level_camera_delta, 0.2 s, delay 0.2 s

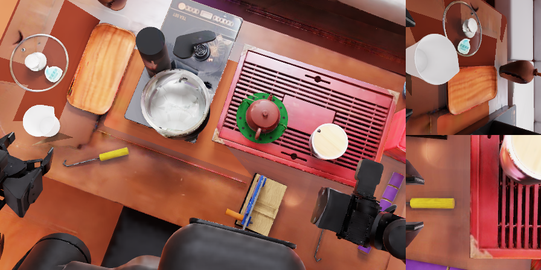R 332 1164 -4, 4 99 10, 95 -1 -31, 45. L -424 1161 169, 29 54 79, 93 3 -37, 98. Camera 1252, 0 99 16, 100 0 0

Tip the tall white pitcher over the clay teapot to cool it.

R500500500500500500501 L491503505504495496501
